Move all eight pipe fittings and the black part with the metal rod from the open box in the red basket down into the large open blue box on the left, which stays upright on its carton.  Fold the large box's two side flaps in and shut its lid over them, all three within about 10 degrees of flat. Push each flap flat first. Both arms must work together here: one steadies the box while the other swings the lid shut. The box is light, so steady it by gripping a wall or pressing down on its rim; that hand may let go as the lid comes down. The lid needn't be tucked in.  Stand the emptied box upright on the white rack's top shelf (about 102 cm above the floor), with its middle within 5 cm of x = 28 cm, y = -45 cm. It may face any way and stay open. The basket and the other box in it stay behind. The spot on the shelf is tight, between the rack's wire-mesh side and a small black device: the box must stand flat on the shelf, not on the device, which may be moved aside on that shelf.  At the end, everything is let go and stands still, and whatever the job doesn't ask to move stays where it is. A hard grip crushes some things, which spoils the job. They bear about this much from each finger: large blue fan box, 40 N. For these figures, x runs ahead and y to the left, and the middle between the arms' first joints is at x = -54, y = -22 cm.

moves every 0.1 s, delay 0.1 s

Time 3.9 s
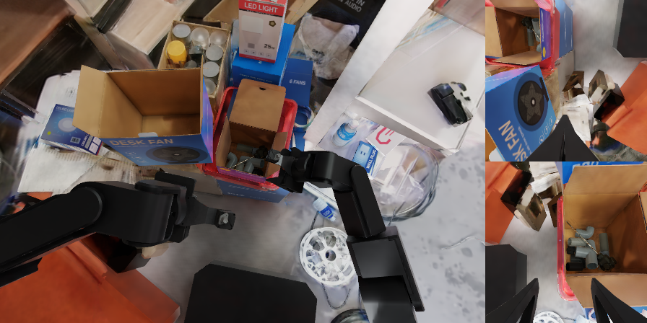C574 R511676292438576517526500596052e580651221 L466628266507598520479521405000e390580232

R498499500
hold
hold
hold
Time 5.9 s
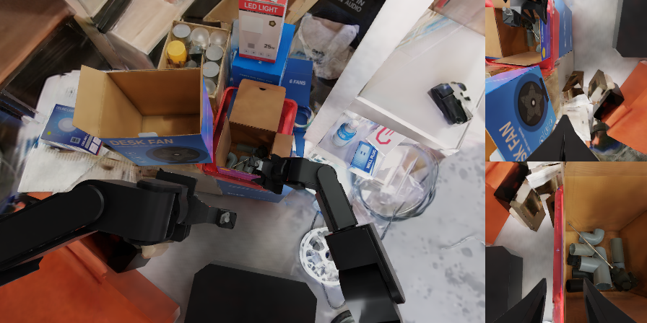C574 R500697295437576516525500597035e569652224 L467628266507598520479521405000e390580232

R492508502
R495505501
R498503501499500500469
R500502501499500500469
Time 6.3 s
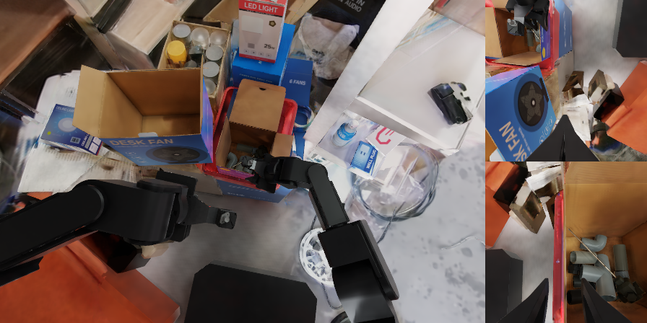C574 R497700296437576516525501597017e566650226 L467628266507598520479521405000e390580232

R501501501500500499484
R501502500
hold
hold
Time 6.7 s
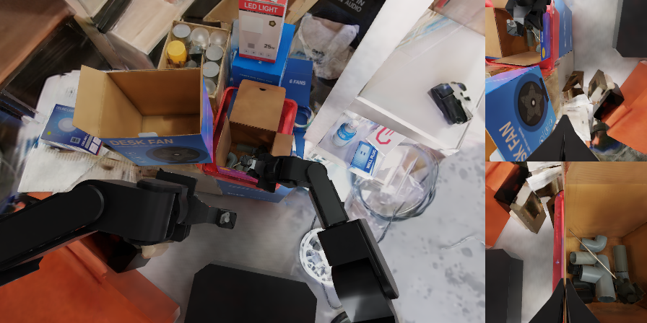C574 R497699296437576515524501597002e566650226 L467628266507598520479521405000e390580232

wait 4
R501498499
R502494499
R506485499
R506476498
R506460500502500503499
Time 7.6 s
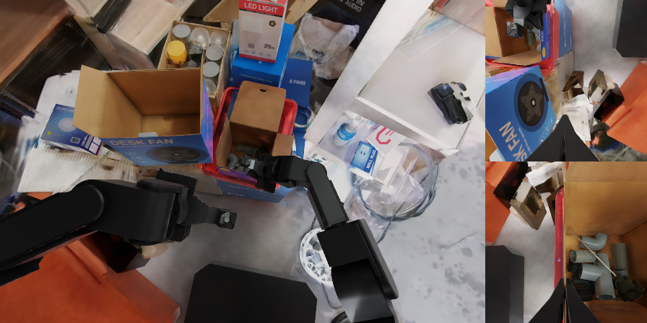C574 R497698295440579514525502597002e566650226 L467628266507598520479521405000e390580232

R503447501503500504499
R499435504505499505499
R498431505506498505499
R502433499506499504499
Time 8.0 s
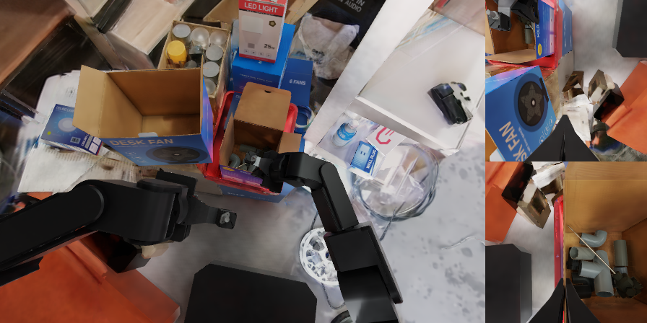C574 R500686293441580511526505596002e570652224 L467628266507598520479521405000e390580232

R507433493506501503499
R510449478507502503499e532502487
R509465465507503504499e538510479
R510485451506502500499
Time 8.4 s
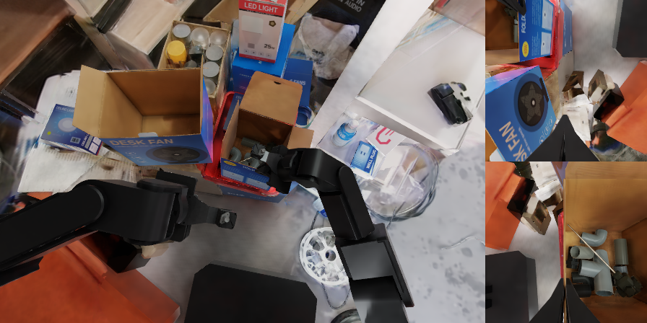C574 R503667288440578517532505595002e576653221 L467628266507598520479521405000e390580232

R504491447504503501499
R501489446505503502499e527518469
R502483450507504503499e530509472
R508490457507501500499
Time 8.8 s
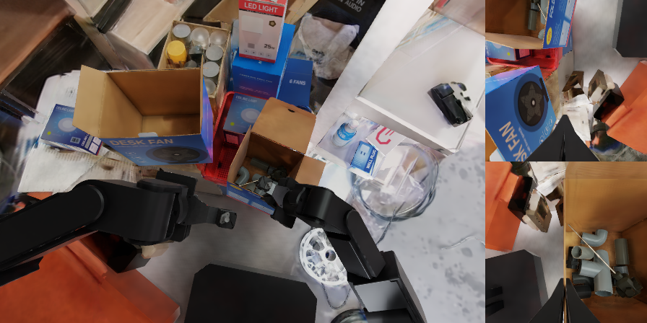C574 R506668270442578522542505591002e586662209 L467628266507598520479521405000e390580232

R504497464505500501499
R500500475503498502499e520496488
R500498483503497502499e522487495
R506496491503497499499
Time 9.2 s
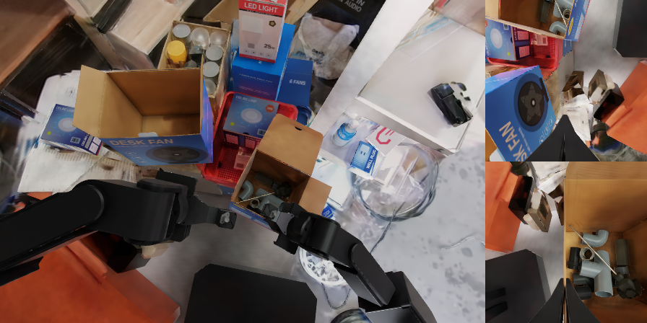C574 R508671258442578525543502590002e594663202 L467628266507598520479521405000e390580232

R503497494
R502496496
R502495496e509492500
R501495497e509492501
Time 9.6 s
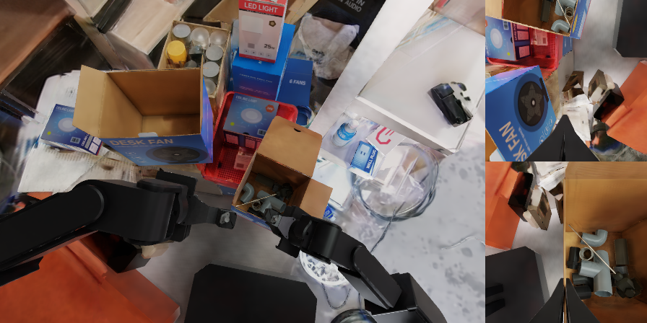C574 R509671257442577526543502590002e597661202 L467628266507598520479521405000e390580232

R502495497
R501494498
R502494498
R501494499
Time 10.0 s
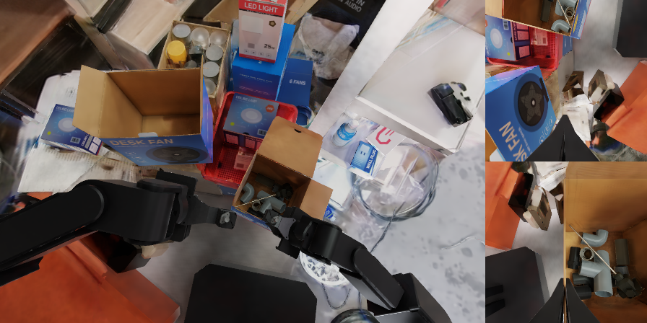C574 R509671257442577526543502590002e598660202 L467628266507598520479521405000e390580232

R500496500
R499496500
R499496500
R499496500
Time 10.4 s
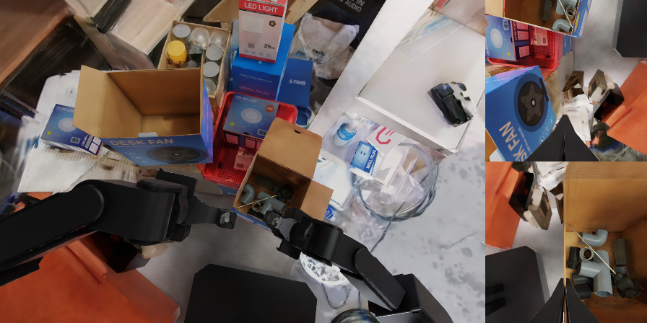C574 R509671256442578525542502591002e598660202 L467628266507598520479521405000e390580232

R500497501
hold
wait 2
L508502504499501502500
L516505507498503504500
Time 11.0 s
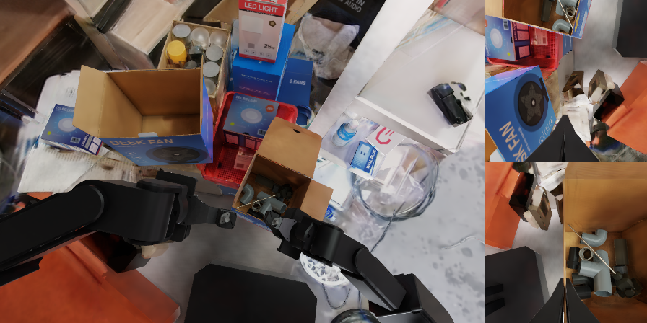C574 R509670256442577526542501591002e598659202 L467628267506598519478520405000e394579235

L536513515495506509500
L548520521492507513500e572477540
L558522527491508516500e593472540
L557518531493507516500
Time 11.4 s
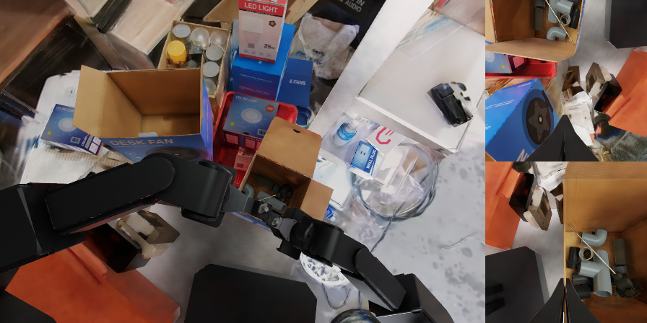C574 R509670256442577526542501591002e598659202 L482633271494599511466508406000e411575245

L544528529495503512500
L532540522496500508500e563509515
L505550513496499505500e532515510
L486546512499498504500
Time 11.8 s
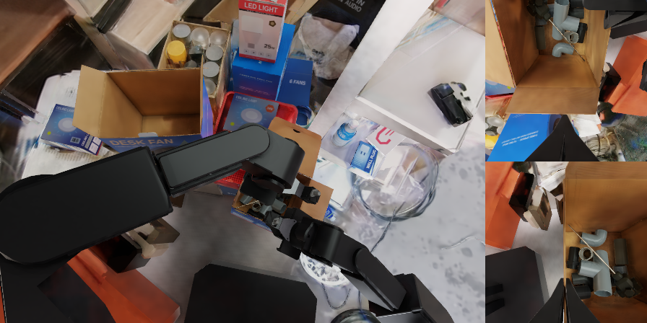C574 R509670256442577526542501591002e598659202 L500646281479598506458497409000e441573254

L478537508
L471533509498498500500
L472523510498497500500e490504500
L477517507498498500500e494499499
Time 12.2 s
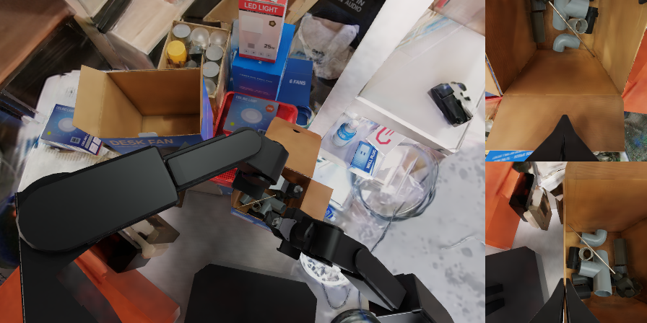C574 R509670256442577526542501591002e598659202 L494656283480598505458496409000e441578256

L481509508501499503500
L492503505
L497498501499499498514
L501494499499498497507
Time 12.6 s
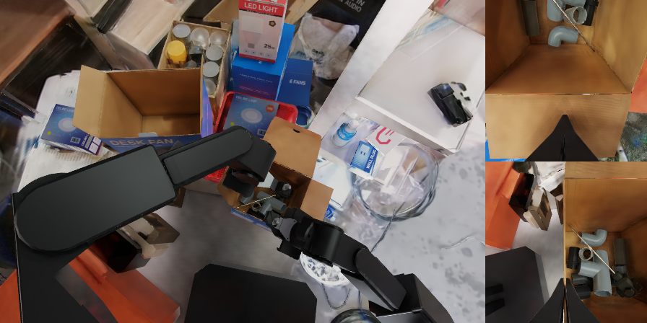C574 R509670256442577526542501591002e598659202 L490660285478597504458494409001e440577255

L511483494497498494514
L520473491497500491508
L528472493497501488522
L534477491495501486517
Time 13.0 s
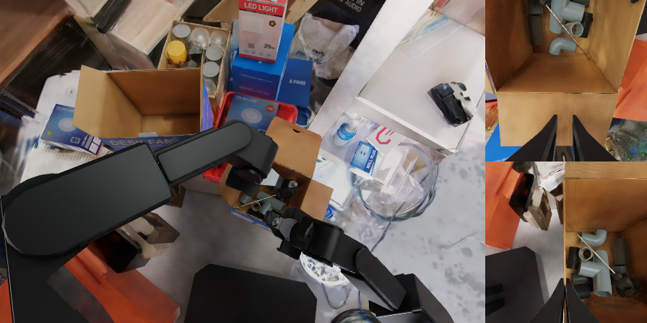C574 R509670256442577526542501591002e598659202 L496652282489599498459494409022e440574255

L531487494495500488519
L528491497496500490512
L519496499497500493510
L512499499498500495505
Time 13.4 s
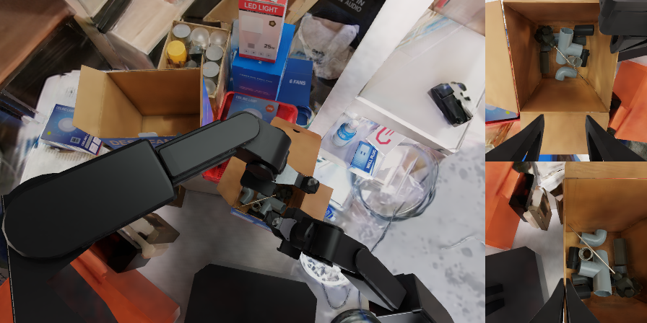C574 R509670256442577526542501591002e598659202 L505647281501600494458495409041e442573254

L506503498498500497500
L504505497
L502505497e503501501
L502505498
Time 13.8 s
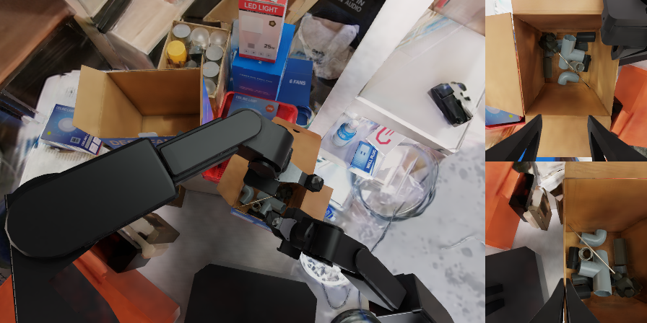C574 R509670256442577526542501591002e598659202 L507646281505600493458496409044e442573255

L500504499
L500502500
L501502499
hold
L501502498498496502500
L501503498497491504500
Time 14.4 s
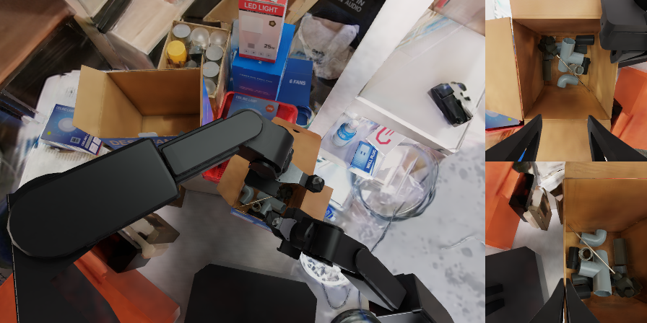C574 R509670256442577526542501591002e598659202 L508647280505599491459494409044e443573255

L500506498495481510490
L500505497492473514490
L499505499493471517486
L501505499493469516492
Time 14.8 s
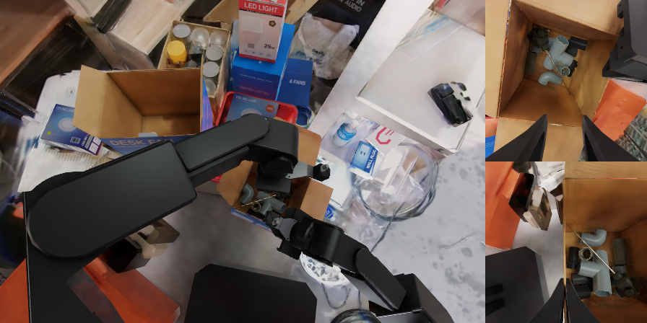C574 R509670256442577526542501591002e598659202 L509650278496598480492479402032e449573255

L500513498493471513490e505515505
L500521498494474510494e497526508
L503542492494483499500
L497555494498491494500
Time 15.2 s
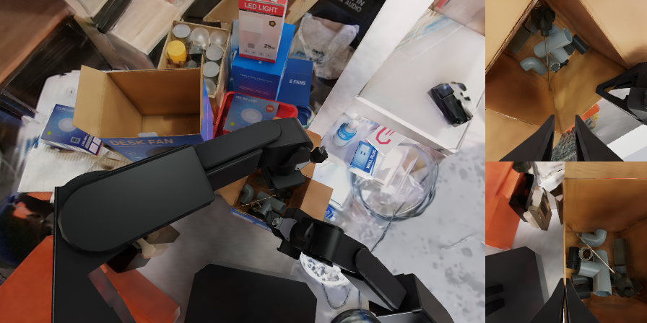C574 R509670256442577526542501591002e598659202 L511656277490595469534474410020e453577256

L492555496506496494500
L490555494511500495500e478534506
L492551489515506496500e477534504
L498550485518508492500
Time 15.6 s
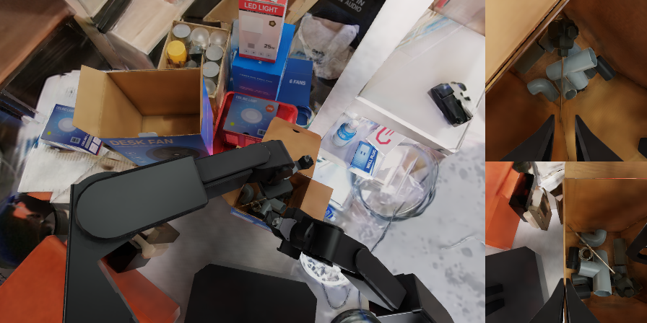C574 R509670256442577526542501591002e598659202 L509680279500599489535489407020e449590259

L499538485511507494500
L496532485501505498500
L494526495e488529500
L493519499500500500500e487527500
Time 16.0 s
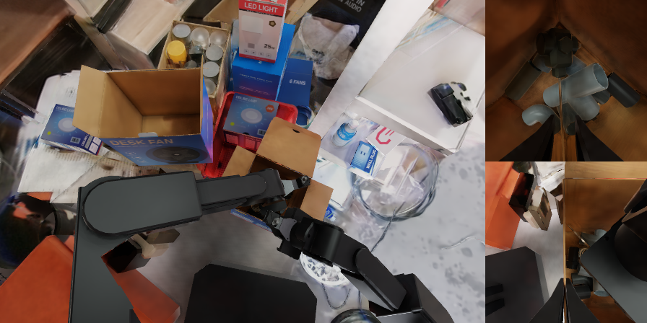C574 R509670256442577526542501591002e598659202 L511691276506600500526499404020e446597260

L499508499498498496500
L496501503
L497498504
L496499503
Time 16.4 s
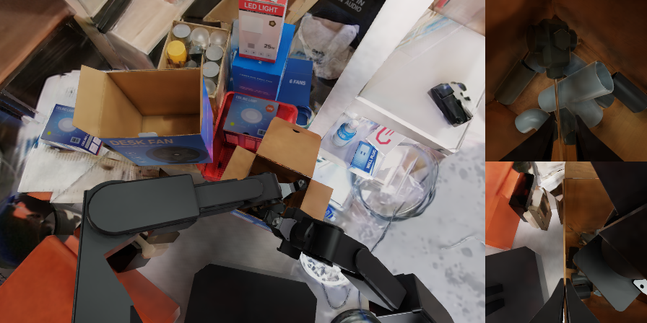C574 R509670256442577526542501591002e598659202 L510694275507600499526497403020e443603260

L496499503
L497499503
L498500501
hold
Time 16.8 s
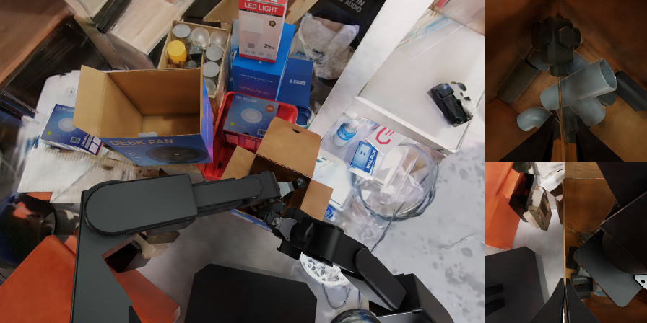C574 R509670256442577526542501591002e598659202 L510694276507600499527497404020e443603259

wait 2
L498505501502498501500
L496509502505496501500
L496516498504498501500
L497520492
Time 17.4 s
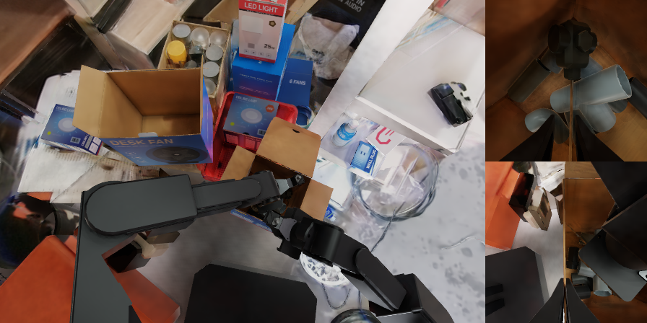C574 R509670256442577526542501591002e599659202 L509695278508600505532502405020e442605259

L495519494e498518499
L497513497e498516499
L500507499
L499504499
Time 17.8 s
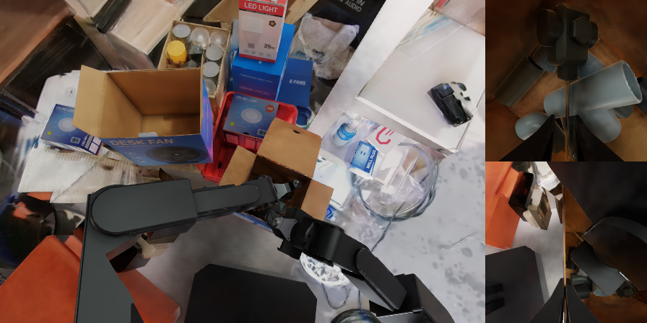C574 R510670256442578526542501591002e599659202 L509700277507600505531502405020e442609259

L499502499500500501495
L499502499500500501495
L500502498500500501495
L500502498500500501495
